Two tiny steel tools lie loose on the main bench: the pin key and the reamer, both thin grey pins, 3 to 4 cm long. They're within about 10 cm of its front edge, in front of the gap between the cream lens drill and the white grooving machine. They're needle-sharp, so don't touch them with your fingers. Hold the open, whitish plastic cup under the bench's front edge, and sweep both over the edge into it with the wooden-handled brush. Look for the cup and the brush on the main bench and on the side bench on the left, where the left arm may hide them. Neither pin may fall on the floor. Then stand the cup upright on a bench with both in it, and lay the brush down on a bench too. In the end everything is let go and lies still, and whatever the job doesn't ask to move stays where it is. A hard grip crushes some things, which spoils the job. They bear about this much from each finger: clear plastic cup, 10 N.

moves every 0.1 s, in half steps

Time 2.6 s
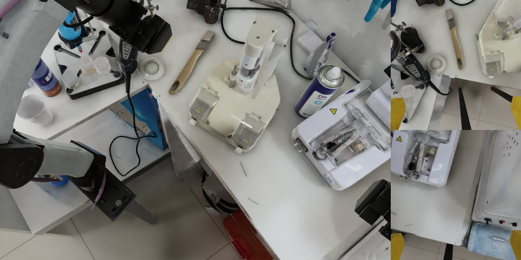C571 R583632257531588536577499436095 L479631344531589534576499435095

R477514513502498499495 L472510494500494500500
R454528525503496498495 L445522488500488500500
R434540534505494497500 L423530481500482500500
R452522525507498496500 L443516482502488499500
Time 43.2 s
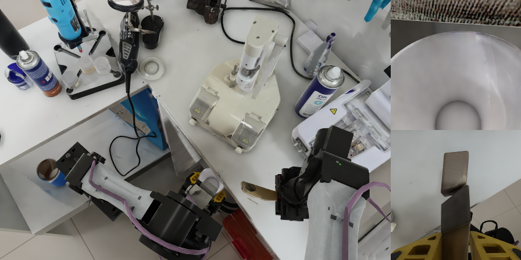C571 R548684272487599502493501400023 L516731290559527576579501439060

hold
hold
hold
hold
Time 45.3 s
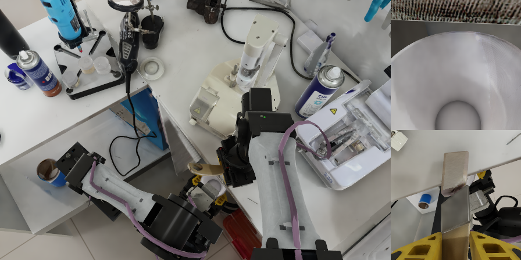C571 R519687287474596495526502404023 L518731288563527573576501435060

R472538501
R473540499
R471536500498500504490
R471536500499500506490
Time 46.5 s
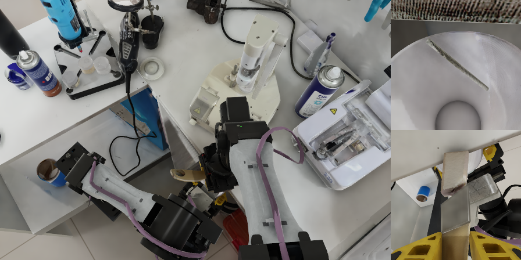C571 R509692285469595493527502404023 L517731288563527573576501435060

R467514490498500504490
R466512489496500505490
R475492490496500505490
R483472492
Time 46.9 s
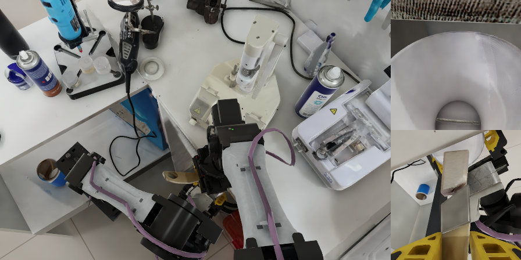C571 R505692284468594492526501404023 L517731288563527573576501435060

R517458503497504499490
R542448513499510496490
R568454516500516493490
R586468508499518491490
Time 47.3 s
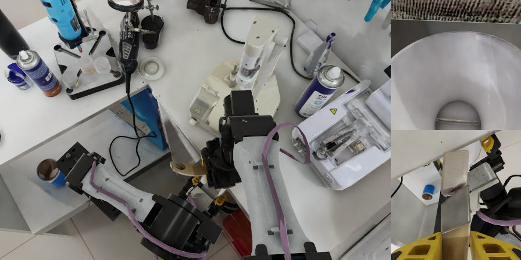C571 R510686286467594495521502402023 L517731288563527573576501434060

R579480501496514491490
R580486491498512489490
R581490488499510491490
R583492484501512490490
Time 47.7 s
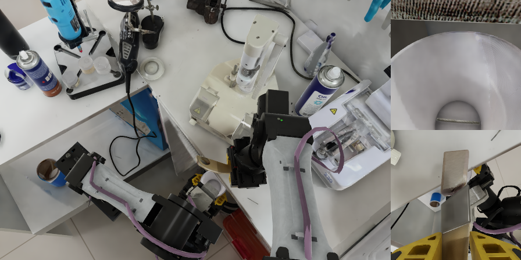C571 R524683286469595498508500400023 L517731288563527573576501434060

R587496479501512490490
R585500476499510491490
R580504472497508492490
R556508476496504493490
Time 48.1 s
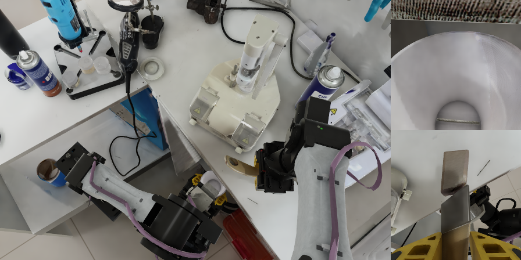C571 R538682284472596502497501400023 L517731288563527573576501434060

R545508478497502495490
R539506479497500495490
R537506480497502495490
R537506480497502495490
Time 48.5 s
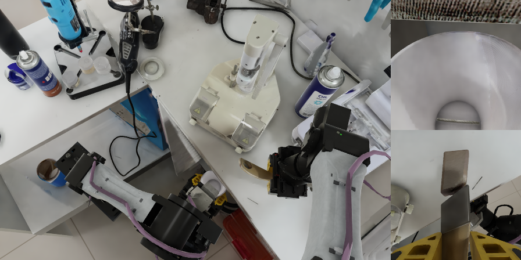C571 R544683282473596503493501400023 L517731288563527573576501434060

R530504483
R523504485497498495490
R522504486497498495490
R521504489498500497490
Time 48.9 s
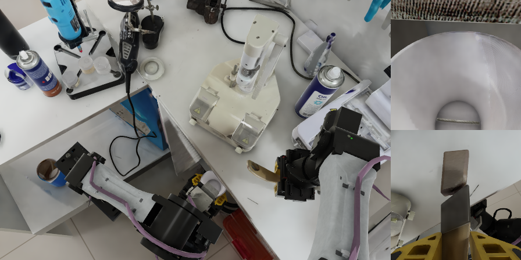C571 R548683281474596503492501400023 L517731288563527573576501434060

R521504489
R520504490498500497490
R513504491
R507504493
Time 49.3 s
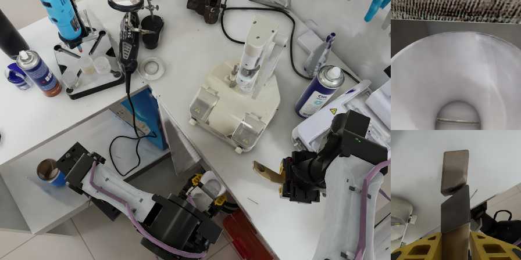C571 R550683280474596504490501401023 L517731288563527573576501434060

R506504494498496497490
R506504494498496497490
R506504494498496497490
R506504494496496498490
R503504493
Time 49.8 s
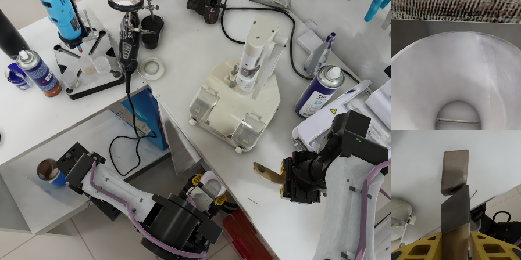C571 R550683280475597504491501400023 L517731288563528573576501434060

R501504494
R501504497
hold
hold
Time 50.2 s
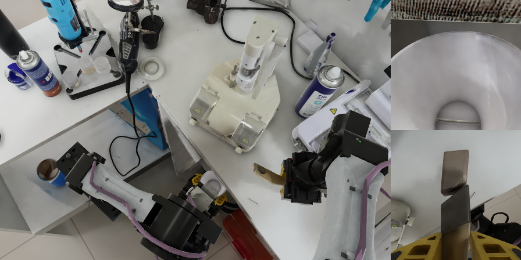C571 R551683279475597503492501400023 L517731289563528573576501434060

hold
R473510489502496499490 L510500489500506500500
R446516476503494498490 L517500479500510500500
R446514476503494498490 L519500478500510500500
R448508491509494496490 L524502470497514499500
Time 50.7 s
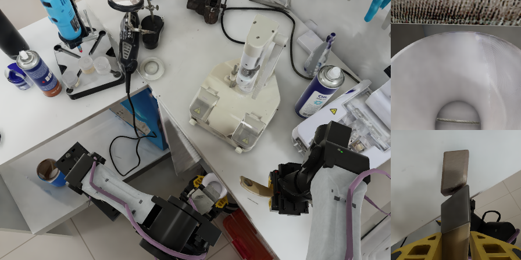C571 R544686274474597498495497400023 L518730287565527571574502433060

R459512503514498496490 L529502464497516499500
R462526504511500498490 L535504458497518499500
R471528510510502501490 L537504454497520499500
R480524520510504501490 L537504454496520501500
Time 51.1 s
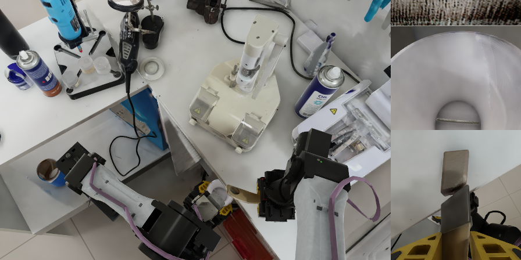C571 R539690271475597499498498400023 L522730282570526567568503427060

R481520522511504502490 L537504454496520501500
R475518521509502503490 L539504453494522499500
R472518519509502503490 L538504452494522499500
R468514516508502505490 L529504464494518499500
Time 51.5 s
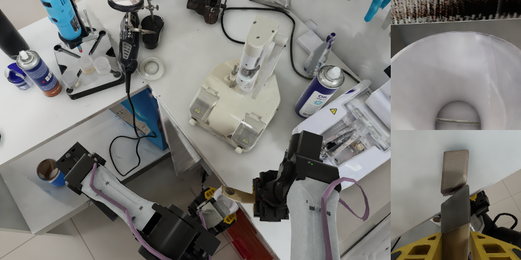C571 R536693272476597500497499400023 L526731277575527561562504422060

R465512516508502505490 L521502474496512498500
R458512513507502507490 L513502484496508498500
R453510512507502510490 L511502488496506498500
R449508510505502511490 L510502489494506499500
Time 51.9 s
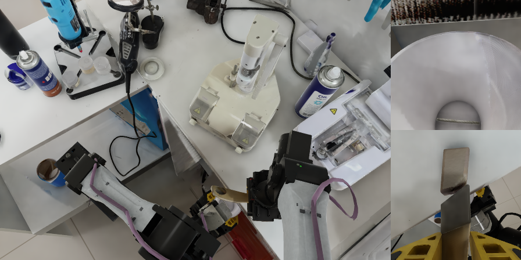C571 R533694272477597502497501400023 L527731275576527559560504420060

R446508509503502512490 L511502488494506499500
R445506507503502512490 L508502490496504498500
R446504505502504513490 L506502494
R446504502502504513490 L502500496
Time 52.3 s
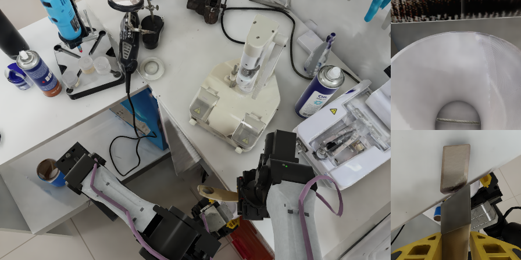C571 R528694273477597502498502400023 L528731274577528557559502419060

R446502502502504513490
R448502501502504513490
R448502501502504513490
R451502501502504513490
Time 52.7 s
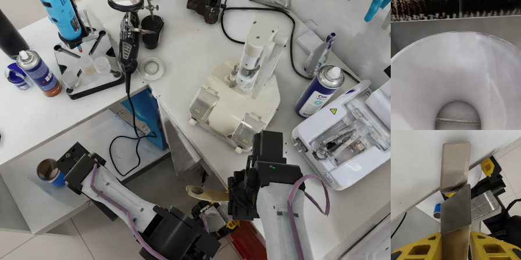C571 R523694273475597502498502400023 L528731274578528557558502419060

R451500501502504513490
R452500500502504511490
R452500500502504511490
R453500502502504511490
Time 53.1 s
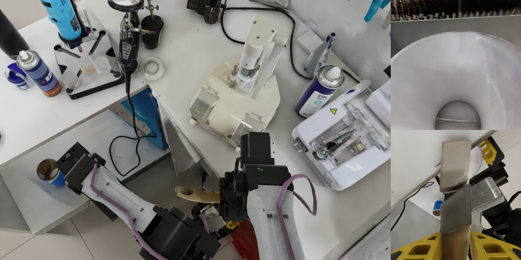C571 R519695272474596502498501400023 L528731274578528557558502419060

R456498502502504511490
R457498504502504511490
R457498504502502511490
R466480503504502509490
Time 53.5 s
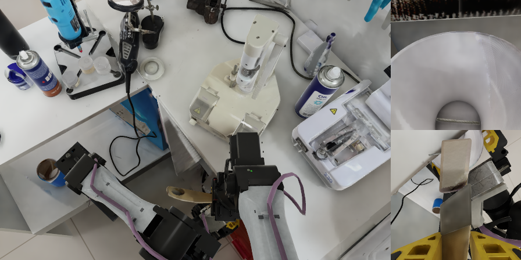C571 R514695272473596502498501400023 L528731274578528557558502419060

R476462504503504508490
R504452509503504505490
R524448518503504501490
R550458522503506498490
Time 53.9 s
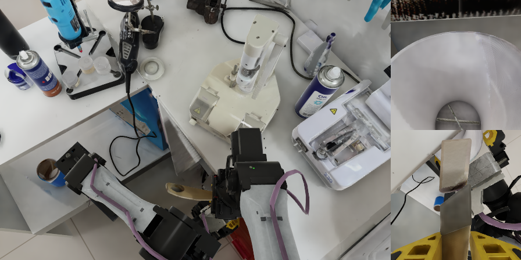C571 R515689274472596503496501400023 L528731274578528557558502419060

R571472518502506492490
R565484512499504491490
R568492506498502487490
R576492503498504482490
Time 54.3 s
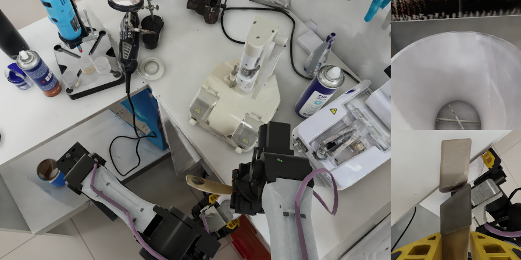C571 R526687275476597503490501400023 L528731274578528557558502419060

R573492502500504481490
R578492499500506478490
R579494496499506477490
R579494493499508477490
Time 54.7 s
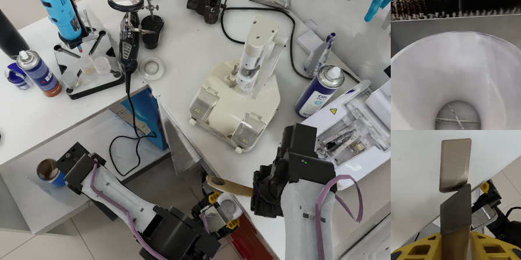C571 R538687274485599503485501401023 L528731274578528557558502419060

R557492499500504481490
R549492502502502484490
R543492503503502486490
R545492504503504486490
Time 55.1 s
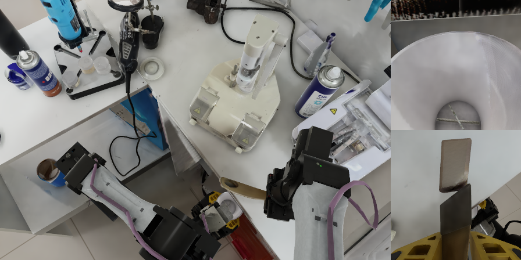C571 R545687272492600502482500402023 L528731274578528557558502419060

R539492505503504486490
R534490509504502488490
R531490511504502488490
R531490511505502490490
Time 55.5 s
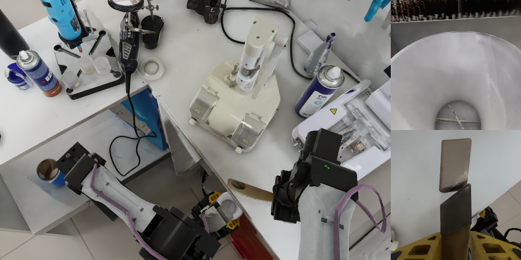C571 R549687271496600501481500402023 L528731274578528557558502419060

R529492512505502490490
R529492512505502490490
R526492514505502490490
R520492516506502491490
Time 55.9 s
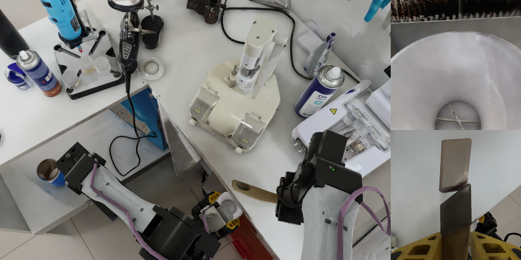C571 R552687270499600500480500402023 L528731274578528557559502419060

R515492516507500493490
R514492517508500495490
R512492518508500495490
R512492518508500495490
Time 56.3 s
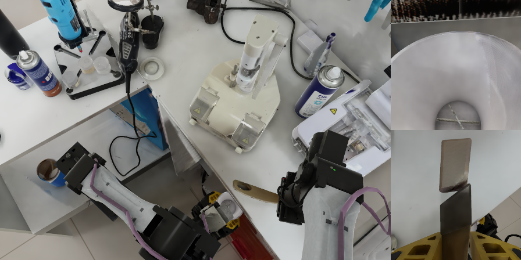C571 R553687270500600501480500402023 L528731274578528557559502419060

R509492518507500496490
R507492514505500497490
R504496507
hold
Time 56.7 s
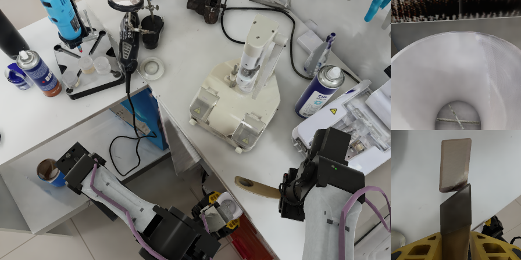C571 R554686272501600503480504402023 L528731274578528557559502419060

hold
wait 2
R523518492494500487490 L480500499
R550534484489500472490 L457500497500498500500
R547534484490500473490 L460500497
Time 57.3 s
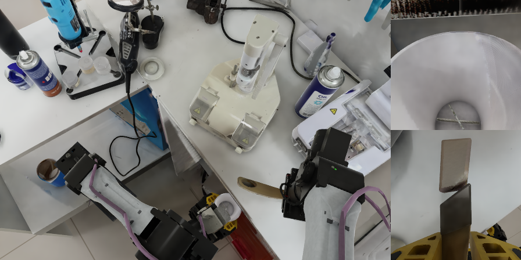C571 R557687272508600502480504402023 L525731272578527556558502418060

R558544479485498467490 L452498503
R566546481485498462490 L449496507498492501500
R557540484486498468490 L456496510498492501500
R558542483485498467490 L469470508499494503500
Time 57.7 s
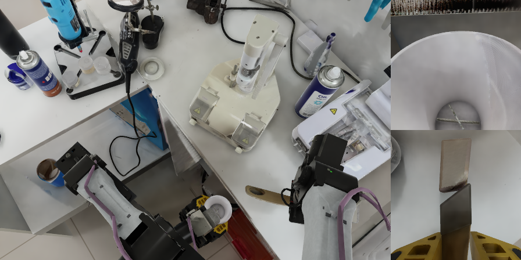C571 R564693269521598496481500402023 L520729271578528556558500419060

R562540486489498464490 L477446513499494506500
R552536485489498469490 L481448515502494506500
R545534485490500471490 L484440513501496509500
R539530491491498472490 L481444515504496514500
